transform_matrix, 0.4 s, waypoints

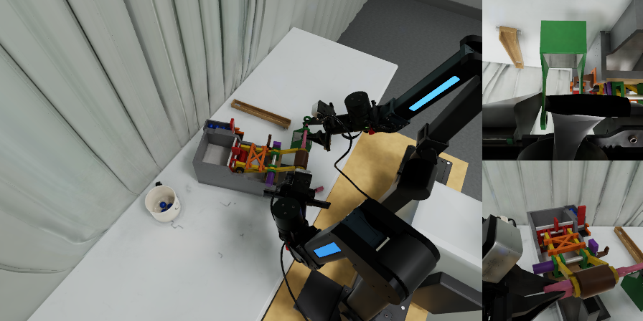R 342 -156 132, 81 30 -51, -36 93 -2, 52. L 274 31 164, 34 -91 -25, 94 35 0, 14. Camera 192 420 874, 30 -42 -86, -83 -56 -1
right matrix: -0.467 -0.364 0.806 0.342 -0.204 0.931 0.302 -0.156 -0.860 -0.023 -0.509 0.132; gripper: 0.052
left matrix: -0.083 0.936 0.343 0.274 0.234 0.353 -0.906 0.031 -0.969 0.005 -0.248 0.164; gripper: 0.014

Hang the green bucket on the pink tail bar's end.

right matrix: -0.473 -0.356 0.806 0.336 -0.193 0.934 0.300 -0.145 -0.860 -0.014 -0.510 0.131; gripper: 0.010
left matrix: -0.095 0.936 0.340 0.273 0.238 0.353 -0.905 0.031 -0.967 -0.005 -0.256 0.162; gripper: 0.000
